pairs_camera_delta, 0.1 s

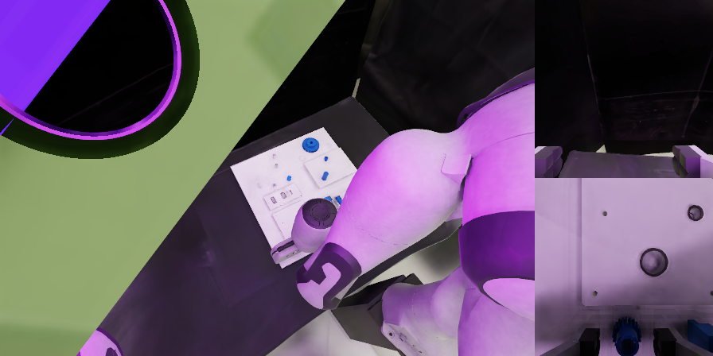R 105 199 780, 0 46 89, 90 -40 20, 39. L -303 43 337, -48 -37 79, 83 -48 28, 78. Camera 813, 0 -46 -89

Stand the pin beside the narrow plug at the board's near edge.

R: position x=-1 y=-5 z=-9 rotation rx=+0.1 ry=-0.3 rz=-0.2 grip=+1 | L: position x=+0 y=+0 z=+0 rotation rx=+0.1 ry=+0.0 rz=+0.0
